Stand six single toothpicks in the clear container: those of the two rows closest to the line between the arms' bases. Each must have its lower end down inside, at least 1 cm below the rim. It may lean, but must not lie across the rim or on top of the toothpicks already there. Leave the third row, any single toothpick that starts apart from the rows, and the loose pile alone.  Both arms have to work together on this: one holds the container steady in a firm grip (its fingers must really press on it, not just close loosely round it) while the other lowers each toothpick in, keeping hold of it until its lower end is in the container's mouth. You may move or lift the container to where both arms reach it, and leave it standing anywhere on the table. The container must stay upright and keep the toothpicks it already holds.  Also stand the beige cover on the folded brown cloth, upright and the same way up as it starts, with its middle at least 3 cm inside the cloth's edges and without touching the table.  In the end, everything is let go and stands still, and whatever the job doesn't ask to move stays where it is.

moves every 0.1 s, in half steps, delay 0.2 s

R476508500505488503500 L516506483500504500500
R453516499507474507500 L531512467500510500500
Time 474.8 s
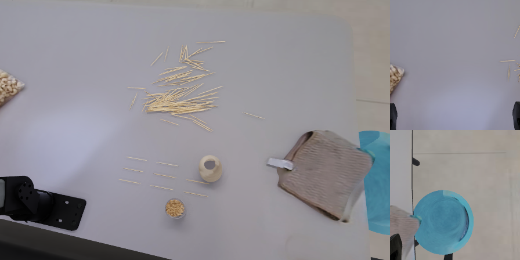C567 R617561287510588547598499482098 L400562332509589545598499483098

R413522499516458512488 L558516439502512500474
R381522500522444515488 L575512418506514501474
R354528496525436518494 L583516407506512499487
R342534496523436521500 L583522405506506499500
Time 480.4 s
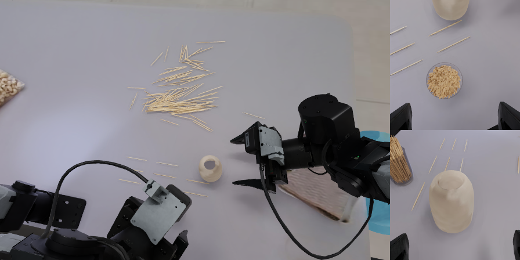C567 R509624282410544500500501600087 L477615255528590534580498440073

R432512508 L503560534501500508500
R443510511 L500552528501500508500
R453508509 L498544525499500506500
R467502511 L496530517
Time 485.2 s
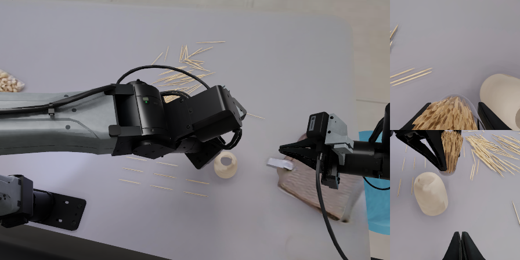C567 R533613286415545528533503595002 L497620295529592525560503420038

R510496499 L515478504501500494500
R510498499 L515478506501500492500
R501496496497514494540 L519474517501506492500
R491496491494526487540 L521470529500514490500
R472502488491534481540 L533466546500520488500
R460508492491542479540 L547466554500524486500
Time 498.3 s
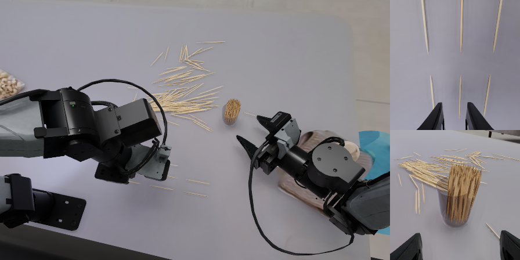C567 R520627303433522571573500568065 L453628284499600499481499402021

R481462519510498511500 L495500495
R481462519510500511500 L497500494
R481462521510500511500 L497500494
R481462521510500513500 L497500494
R481462521510500513500 L497500496
R481462521510500511500 L497500496
R481462519510500511500
R481462521510500513500
R481462521510500513500
R481462521510500511500
R481462519510500511500
R481462521510500513500
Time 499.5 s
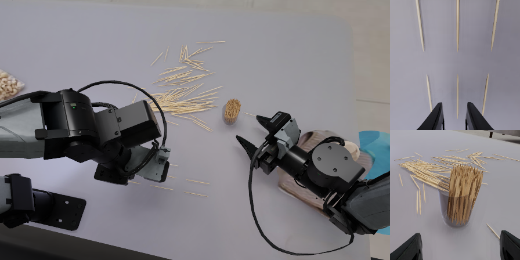C567 R519627303433522571573500569065 L452629283498600499480498402021

R481462521510500513500
R481462521510500511500
R481464521510500511500
R481462521510500513500
R481462521510500513500
R481464519510500511500
R481464519510500511500
R481462521510500513500
R481462521510500513500
R481464519508500513500
R470462529510500513500 L502510498
R459462538510500513500 L501520496
R449462548510500515500 L501528494
R445466551510500515500 L499532494
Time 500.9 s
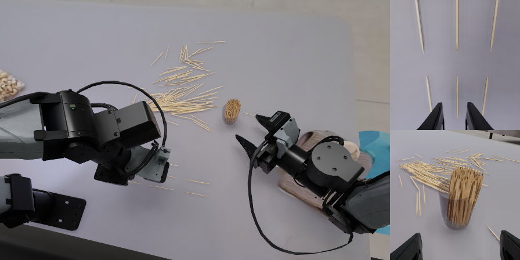C567 R518626304433521571573499569065 L453629283500600499479499402021

R443468553508500513500 L497532494
R445468553508500513500 L495532495499496506500
R450464546508500515500 L493530495499496506500
R457466539508500515500 L493526497499496506500
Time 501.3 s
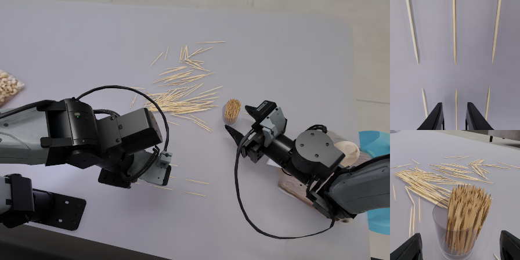C567 R512626311433519571573499569065 L454633282501600500479500402021

R466470529508500513500 L494520499497496507500
R469470525508500513500 L494516499497498507500
R475468520506500513494 L496514499499498504500
R476466518506500513494 L496514499499498506500
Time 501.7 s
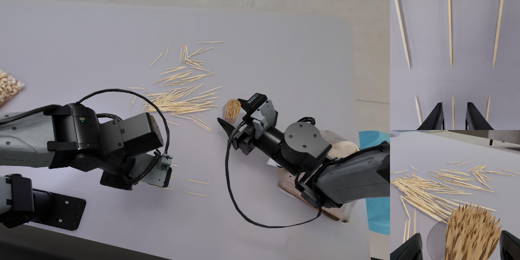C567 R509627314432518572573499569065 L453634282501600500479500402021

R478464515508500513487 L496514499499498506500
R478464515508500513487 L496514499499498504500
R478464515506500513487 L496514499497498505500
R478462515508500513487 L496514499497498507500
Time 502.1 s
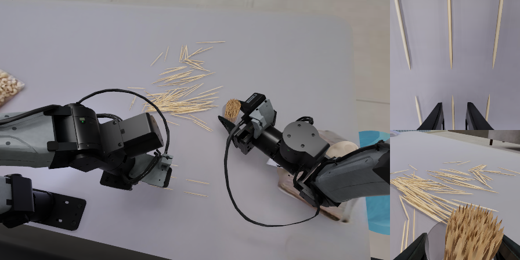C567 R509627314432518572573499569051 L453634282501600500479500402021

R476462516508500513488 L496514499497498507500
R478462515508500513493 L496514501499498506500
R478462515508500513494 L496514501499498506500
R478462515508500513494 L496514501499498506500
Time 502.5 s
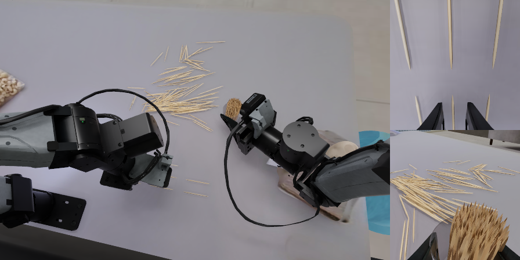C567 R509627314432518572573499569039 L453634282501600500479500402021

R478462515508500513504 L496514499497498505500
R478462515508500513500 L496514499497498505500
R481468511506500511500 L496514499497498507500
R487480506503500508500 L494514501499498506500
R492490501 L496514501499498506500
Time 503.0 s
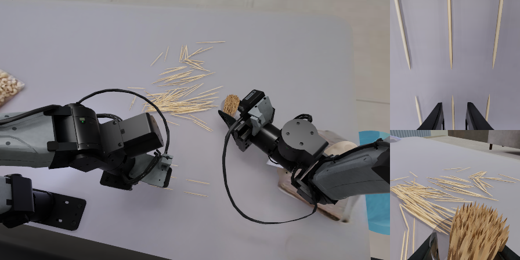C567 R507624316432513572573500569039 L453634282501600500479500402021

R494492499 L496514501499498506500
R494494499 L496514501499498506500
R494494499 L496514499497498505500
R494494499 L496514499497498505500
R494494499 L496514499497498507500
R494494499 L496514501499498506500
R494494499 L496514501499498506500
R494496501 L496514501499498506500
R496496501 L496514499497498505500
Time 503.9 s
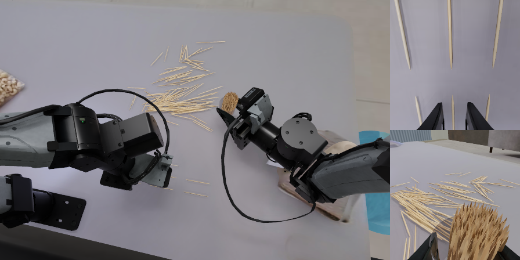C567 R506623316432512572572501569039 L453634282501600500479500402021

L496514499497498505500
L496514499497498507500
L494514501499498506500
L496514501499498506500
R500504500 L496514501499498506500
R502510500498500498500 L496514501499498504500
R502516500 L496514499497498505500
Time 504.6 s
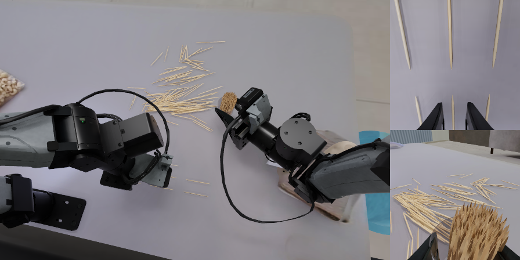C567 R506622316431511572572501569039 L453634282501600500479500402021

R502520500 L496514499497498507500
R502522500497500496500 L496514501499498506500
R502520500 L496514501499498506500
R500514502497500496500 L496514501499498506500
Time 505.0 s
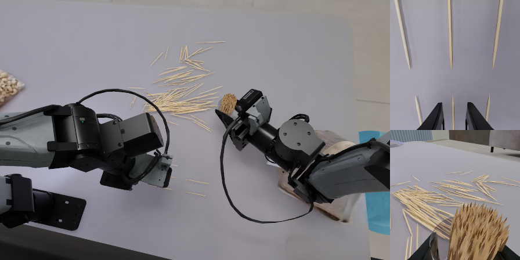C567 R506625316431513572572501569039 L453634282501600500479500402021

R500516502 L496514499497498505500
R500514500 L496514499497498505500
R502516500497500494500 L496514499497498507500
R502514500 L496514501499498506500
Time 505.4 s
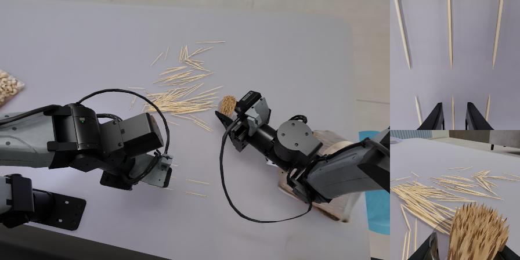C567 R506627316431514571572501569039 L453634282501600500479500402021

R502512500 L496514501499498506500
R504512497 L496514501499498506500
R504512497 L496514499497498505500
R504512497 L496514499497498505500
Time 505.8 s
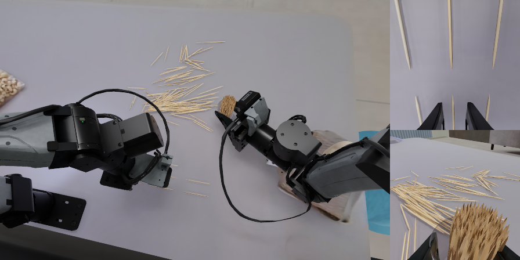C567 R505627316431514571572501569038 L453634282501600500479500402021

R504512497 L496514499497498507500
R504512497 L494514501499498506500
R504512497 L496514501499498506500
R504512497 L496514501499498506500
R504510497 L496514501499498504500
R504512497 L496514499497498505500
R504512497 L496514499497498507500
R504510497 L496514499497498507500
R504512497 L496514501499498506500
R504510497 L496514501499498506500
R504510497 L496514501499498506500
R504512497 L496514499497498505500
R504512497 L496514499497498505500
R504512497 L496514499497498507500
R504512497 L496514501499498506500
R504510497 L496514501499498506500
R504510497 L496514501499498506500
R504508497 L496514501499498506500
R504508497 L496514499497498505500
R504508497 L496514499497498505500
R504508497 L496514499497498507495
R504508497 L496514501499498506495
R504508497 L496514501499498506495
R504506497 L496512501499498504495
R504506497 L496514501499496504495
R504506497 L496514503499496506495
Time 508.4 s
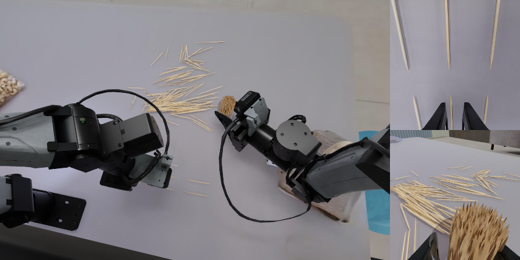C567 R505627316431514571572501569038 L453634282501600499479500402015

R504506499 L494514503499496506495
R504506499 L494512503499498506495
R504506497 L494514503499498506495
R504506499 L494514503499498506500
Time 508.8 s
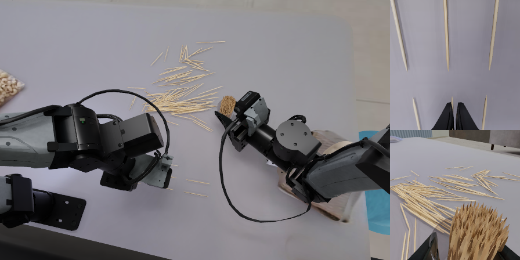C567 R505627316431514571572501569038 L454634281501600499479499402004

R504508497 L494512503499498506500
R504506497 L494514503499496506500
R504506499 L494514503499496506509
R504506497 L494514503499498506500
R504506497 L494514503499498506500
R504506497 L494512503499498506500
R504506497 L494514503499498506500
R504506497 L494514503499496506500
R504506499 L494512503499496506500
R504506499 L494514503499498506500
R504506497 L494514503499498506500
R504506497 L501498506502498500500
R504506499 L507484507505498491500
R504506499 L518464511507496479500
R504506499 L529444516511494468500
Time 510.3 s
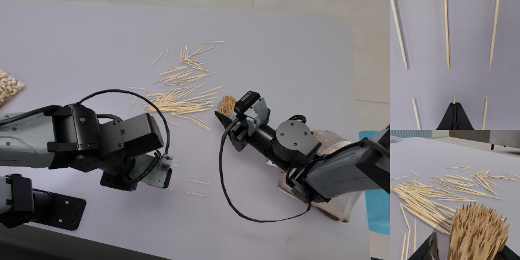C567 R505627316431514571572501569038 L454634282502600500479500402001

R504506497 L548434523514488455500
R504506499 L561434531516484445500
R504506499 L570434538515478439500
R504506497 L571438540513474437500
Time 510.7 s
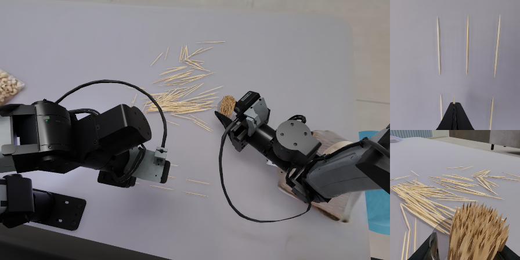C567 R505627316431514571572501569038 L461625284524597508482512402001

R504506497 L570444546507470438500
R504506497 L566450551503468439500
R504506499 L563454553497468442500
R504506499 L556458552495470442500
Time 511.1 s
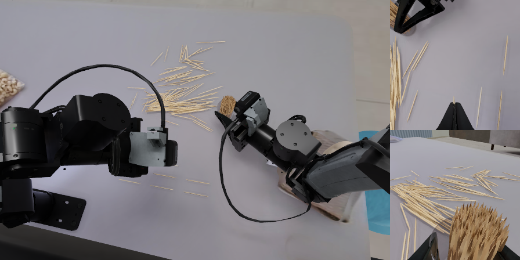C567 R505627316431514571572501569038 L476612290560577521500527404001

R504506497 L548460551491472443500
R504506497 L542472550488474445500
R504506499 L533486548487478451500
R504506499 L527494546485480454500
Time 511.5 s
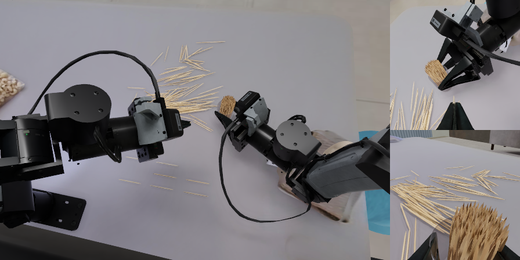C567 R505627316431514571572501569038 L488600298583545532523525406001

R504506499 L523506545484484460500
R504506497 L523514543482486464500
R504506499 L527524544483490470500
R504506499 L533530546484492476500
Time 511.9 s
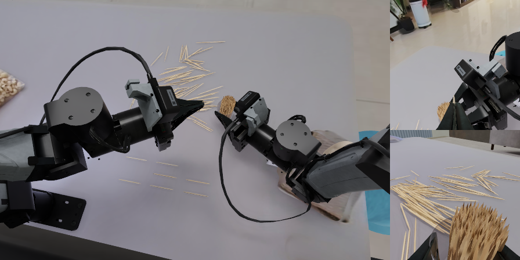C567 R505627316431514571572500569039 L495593304591516538537513408001

R504506499 L537540543487494484500
R504506497 L540534540492494485500
R504506499 L542524538496496488500
R504506499 L540524536497496492500
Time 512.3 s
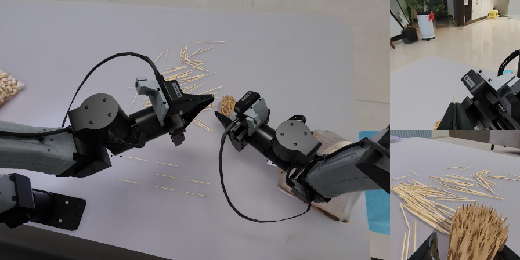C567 R505627316431514571572500569039 L500597309591504541541503409001

R504506499 L531520534
R504506497 L527518530
R504506499 L518508528
R504506499 L512504525
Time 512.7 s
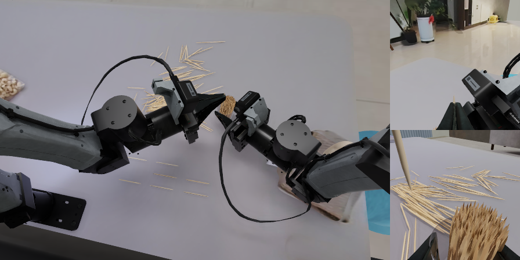C567 R505627316431514571572500569039 L505601311591502541541501409001

R504506497 L510500523
R504506497 L510500523
R504506499 L508500523
R504506499 L508500523
R504506499 L508500523
R504506499 L507500521
R504506499 L508500523
R504506499 L508500523
R504506499 L507500521
R504506499 L509500521
R504506499 L509500521
R504506499 L507500521
R504506499 L509500521
R504506499 L509500521
R504506497 L509500521
R504506499 L509500521
R504506499 L509500521
R504506497 L505500518
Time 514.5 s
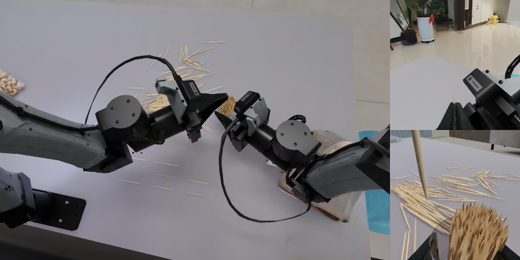C567 R505627316431514571572500569039 L506602312591502541541501409001

R504506497 L502500512
R504506499 L501500506
R504506499
R504506499
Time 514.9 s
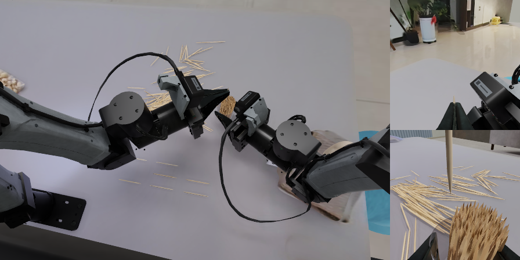C567 R505627316431514571572500569039 L506602314591501542542500409001

R504506499
R504506497 L500512502497500507500
R504506497 L500526500496500511500
R504506499 L498540498492500515500
R504506499 L497546496492500517500
R504506499 L495550497491500520500
